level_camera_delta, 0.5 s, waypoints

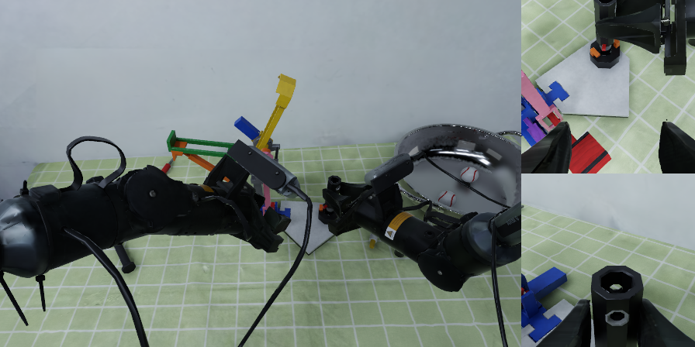R 109 455 403, -54 26 80, 83 1 55, 23. L -10 376 297, 56 69 47, 65 -1 -76, 48. Camera 547, -5 70 71, 100 7 0

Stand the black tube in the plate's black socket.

R498503500500500500477 L500500500500500500501
